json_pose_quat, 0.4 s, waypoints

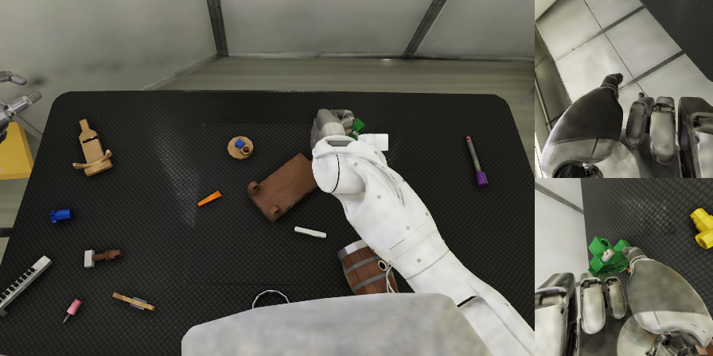R 614 -116 76, 52 -60 -62, -76 -65 -1, 42, tips -44 -72 201, -41 -122 201, -18 -77 99, 1 -78 93, 19 -85 82. L 585 478 259, 61 -67 -42, 63 73 -26, 51, tips -52 69 199, -52 131 200, -21 74 101, -1 77 95, 18 83 84. Camera 176 52 786, 42 0 -91, 1 -100 0
{"right": {"position": [0.614, -0.116, 0.076], "rotation": [0.179, 0.815, -0.380, 0.400], "gripper": 0.042, "thumb": [-0.044, -0.072, 0.201], "index": [-0.041, -0.122, 0.201], "middle": [-0.018, -0.077, 0.099], "ring": [0.001, -0.078, 0.093], "little": [0.019, -0.085, 0.082]}, "left": {"position": [0.585, 0.478, 0.259], "rotation": [0.455, 0.227, 0.811, -0.289], "gripper": 0.051, "thumb": [-0.052, 0.069, 0.199], "index": [-0.052, 0.131, 0.200], "middle": [-0.021, 0.074, 0.101], "ring": [-0.001, 0.077, 0.095], "little": [0.018, 0.083, 0.084]}}

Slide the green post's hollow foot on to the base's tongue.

{"right": {"position": [0.609, -0.110, 0.075], "rotation": [0.179, 0.815, -0.379, 0.399], "gripper": 0.000, "thumb": [-0.044, -0.071, 0.201], "index": [-0.041, -0.123, 0.201]}, "left": {"position": [0.585, 0.478, 0.258], "rotation": [0.454, 0.227, 0.812, -0.289], "gripper": 0.050, "thumb": [-0.052, 0.068, 0.199]}}
